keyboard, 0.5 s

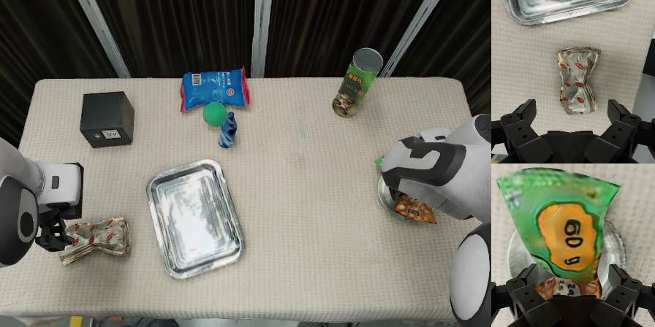R 415 867 286, 0 100 -1, 98 0 18, 85. L -345 726 186, 1 100 0, 13 -1 -99, 85. Camera 891, 1 92 39, 100 -1 0

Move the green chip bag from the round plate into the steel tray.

R> r3 x27 L> x1
